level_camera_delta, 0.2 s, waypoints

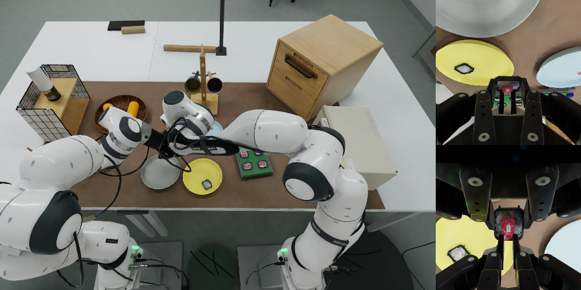R -135 912 546, 0 100 0, -2 0 100, 13. L -167 918 546, 65 76 2, -3 0 100, 37. Camera 1037, 1 85 53, 100 -2 0

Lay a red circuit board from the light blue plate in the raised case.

R499500500499500500539 L500501500499501500463
